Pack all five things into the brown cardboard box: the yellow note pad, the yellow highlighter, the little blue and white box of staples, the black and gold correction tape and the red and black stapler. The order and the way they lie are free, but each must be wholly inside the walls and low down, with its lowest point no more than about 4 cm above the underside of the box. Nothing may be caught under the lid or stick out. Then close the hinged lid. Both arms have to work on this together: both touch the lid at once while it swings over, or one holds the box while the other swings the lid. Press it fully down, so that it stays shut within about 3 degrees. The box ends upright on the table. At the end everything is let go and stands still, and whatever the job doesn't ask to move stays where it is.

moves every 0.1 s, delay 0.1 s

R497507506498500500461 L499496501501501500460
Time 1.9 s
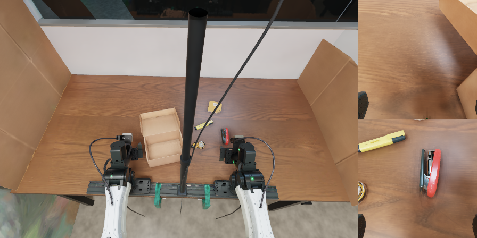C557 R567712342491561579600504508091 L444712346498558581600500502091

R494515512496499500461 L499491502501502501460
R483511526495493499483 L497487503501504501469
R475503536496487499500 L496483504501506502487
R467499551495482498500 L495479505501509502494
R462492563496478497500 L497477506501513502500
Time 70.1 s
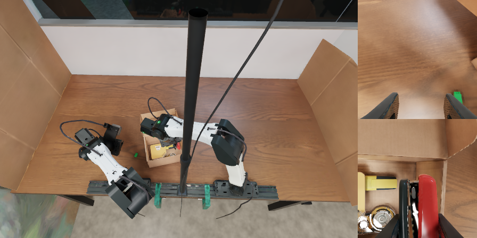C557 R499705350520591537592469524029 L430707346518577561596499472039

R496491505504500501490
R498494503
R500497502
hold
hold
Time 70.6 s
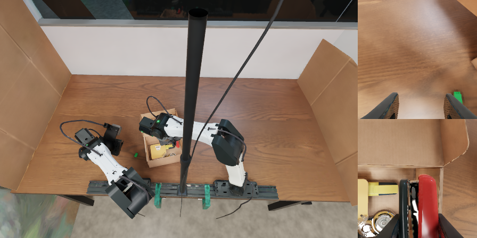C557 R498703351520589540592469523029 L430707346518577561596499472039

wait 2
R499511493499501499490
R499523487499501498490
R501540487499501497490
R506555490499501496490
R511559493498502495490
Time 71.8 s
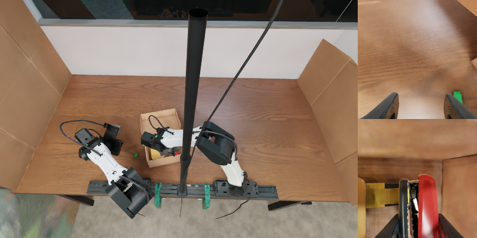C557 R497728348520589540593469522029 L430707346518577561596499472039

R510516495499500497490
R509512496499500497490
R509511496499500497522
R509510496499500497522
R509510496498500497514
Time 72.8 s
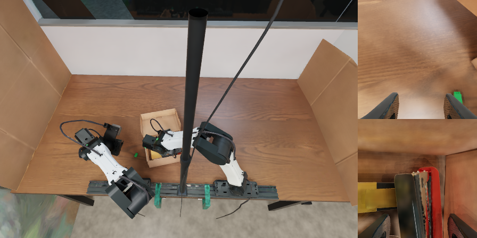C557 R498731348522588541592467522050 L430707346518577561596499472039

R487445505501500507500
R482427507502500510500
R486411509503500510500
R492406512503499510500
R506418523503499509460
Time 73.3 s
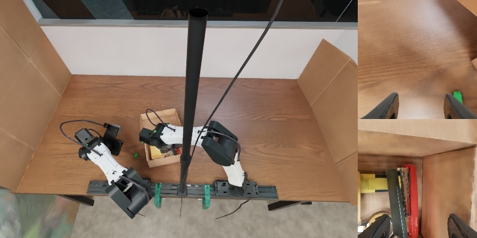C557 R498709347525589539591465523050 L430707346518577561596499472039

R519431534503499508460
R535463542506488509472
R542488543511476511490
R545501535514465510500 L510502496499504499500
R540506528515459508500 L520504492499508499500
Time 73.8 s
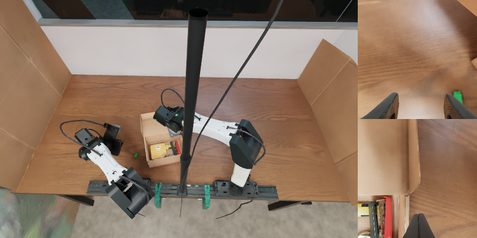C557 R511700365502585553594479529000 L431707346519577561596499472039

R529508523515455509500 L534500488500516499500
R522512519515453510500 L545496486502523500500
R513521514513452512500 L549487486504532502500
R505528510510451515500 L549480487507537504500
R496528507509450520500 L549479488508541505500
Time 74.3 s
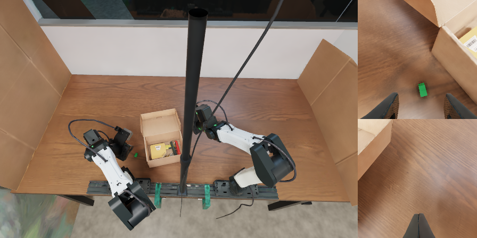C557 R525708379461567564577486562000 L448705338537578549583495445039

R489529504508449524500 L549479488509543505500
R475518508510449528500 L549485487506540504500
R466506515513450532500 L547489487505537505500
R443501508510453534500 L546500482500530503500
R430502496505456534500 L543511477496523502500
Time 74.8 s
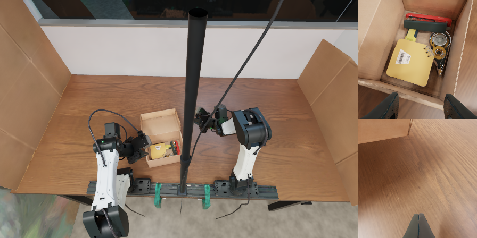C557 R519724391417540538540496592000 L470701330557578525535505406039

R431505484500470523500 L530512482494512501500
R439505482496483512500 L518511487492504500500
R458498486495492506500 L507507495495499501500
R473495492497497503500 L502506497496498501500
R487495499 L499507498497497502500
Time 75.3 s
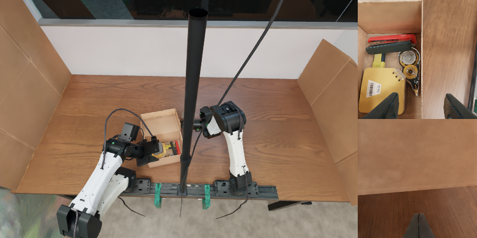C557 R497729384404524515516502599000 L479703326561578514521502402039

R494494503 L498506499498498502500
R497494504 L498506499
R497494504 L498505499
R497494503 L499504499
R497494503 L499502500
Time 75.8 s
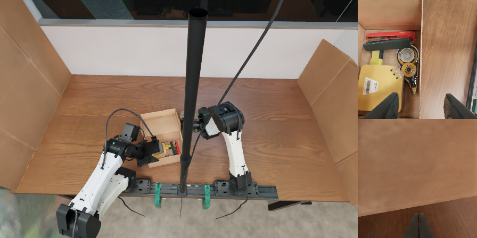C557 R496729384404524516517503598000 L479704325560579514523500403039

R497494503
R497494503
R498495502
R498496500
R499497500
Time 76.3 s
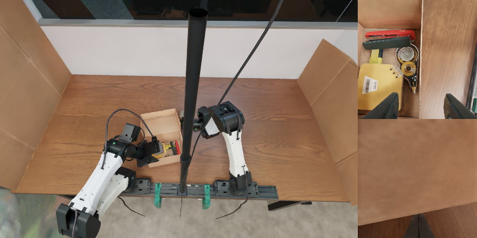C557 R495728385404523516517502598000 L479704325559579514523500403039

R499498500
hold
hold
hold
L502512499498500501500
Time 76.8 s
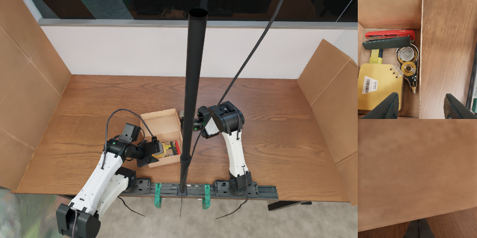C557 R495728385404523515516502599000 L479704325559579514523500403039

L503523498496500502500
L502532496495499502500
L501534497495498502500
L500526497496498501500
L499518497497499501500
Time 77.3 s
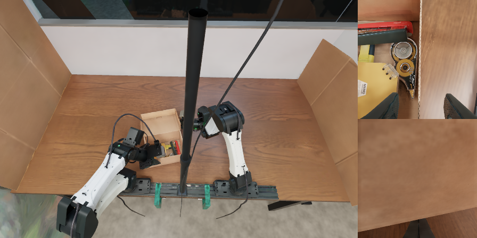C557 R495728385404523515516502599000 L480715325558580512522498403039

R499491506501500500500 L500509498498499501462
R498482511502500501500 L500504499499499501462
R498470515503500501500 L501495502501500499486
R498457517504500502500 L502489503502500497500
R498439515506499502500 L503489503502500497500
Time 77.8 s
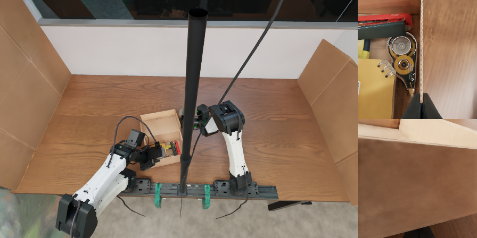C557 R494725387404524514516505599000 L480717325558581512522499403002

R499427512506500502500 L503489502502501497500
R504422496506500502500 L503490502502501498499
R507423482505500502500 L504490502502501497499
R511430462503501501500 L504490502502501497499
R514441447 L504490502501501497499
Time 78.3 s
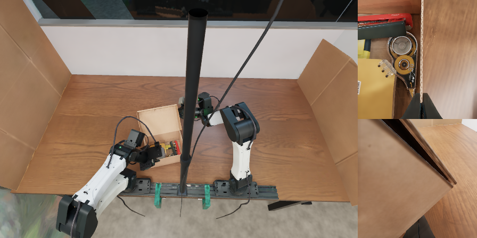C557 R495699384404524514516504599000 L480717325558581513523499403002

R515459442 L504490502501501497499
R514471443 L504491502501501498499
R511483456 L503495501
R507490466 L501498500
R504497475 L500499502
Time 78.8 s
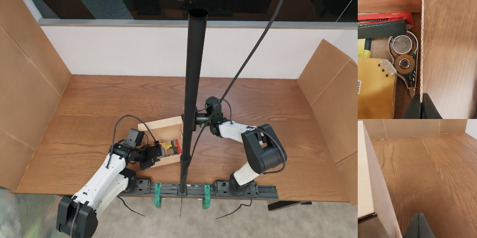C557 R500686366404523518518502598000 L480715325559580512522498402002

R503503476498498500500 L501498504
R501503479497497500500 L502487500503499500540
R502503485 L503475496505498500540
R503504487 L499460483503498500540
R504505487 L493454473500496502520
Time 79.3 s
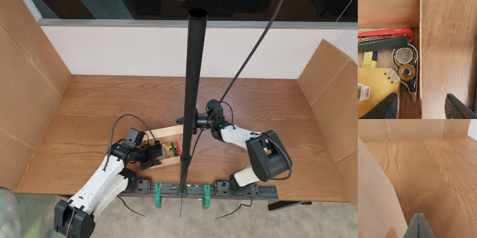C557 R500686362404523516517502599000 L482706322562577513519501402050

R505505482499500500500 L487454472500495502540
R506505479 L483457475500494502532
R510513467 L485479480499495503515
R513520458 L490497485498497503500
R514535453 L492509491496497504500
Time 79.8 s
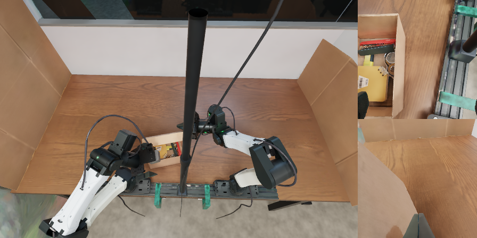C557 R502688352404522514515502599000 L478690310563576513518502402090

R514546455 L492509497497496504500
R513554466496503497500 L493509500498496504500
R512557475494503496500 L494508500498497504500
R509552486493504496500 L494508500498497504500
R508547489493504495500 L494508500498497504500
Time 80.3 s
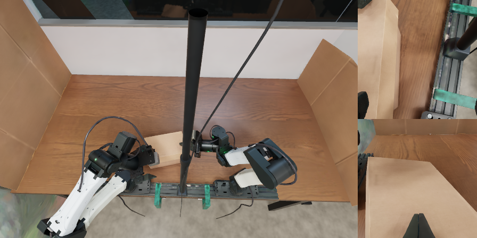C557 R505704338403519513513499599000 L478690309563577512519500402090

R507531493494503495500 L495507501499497503500
R506520495494503496500 L496506501499497503500
R506516496495503496500 L497505500
R507516496494503495500 L498505499
R508506498496503496500 L499504499
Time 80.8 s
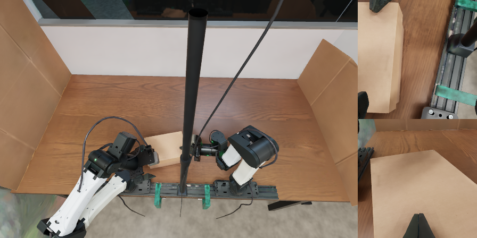C557 R505708338403519513513499599000 L476691310560579514523500403090

R508493501498503497500 L500503499
R523477502500502498540 L501502499
R536461505505501501540
R545453507511499505540
R548457504513496505540
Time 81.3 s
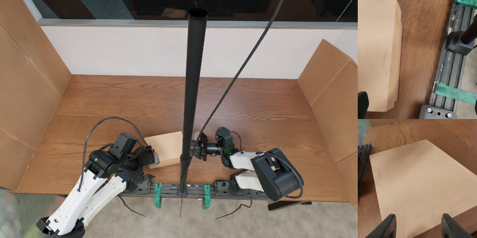C557 R516702340405526518521510597050 L476692309559580513523499403090

R538476498511494504540
R525483496516492504521
R511488496516492504506
R504491499515494503500
R501492500512496502500
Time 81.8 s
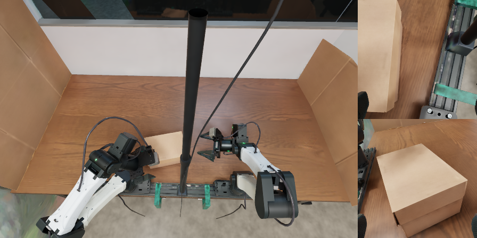C557 R527698339404524515517507598090 L477692310559579513522500403090

R501495500507499501500
R502496501504500501500
R502497501
R501497500
R501498500
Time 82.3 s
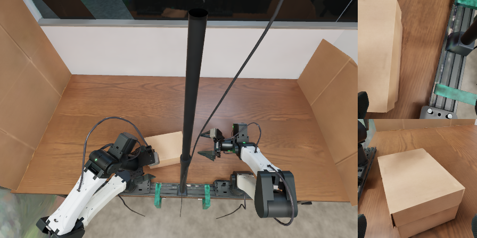C557 R527697339404522515515503599090 L477692310559579513522500403090

hold
hold
hold
hold
hold
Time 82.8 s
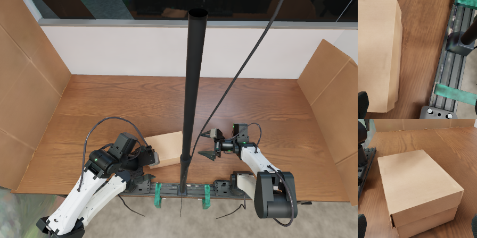C557 R527697339404522515516502599090 L477692310559579513522500403090

hold
hold
hold
hold
hold
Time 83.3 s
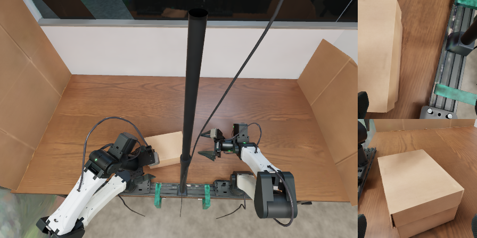C557 R527697339404522515516502599090 L477692310559579513522500403090

hold
hold
hold
hold
hold
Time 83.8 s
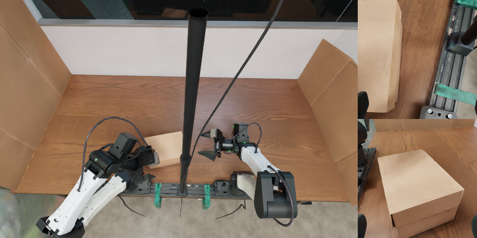C557 R527697339404522515516502599090 L477692310559579513522500403090

done
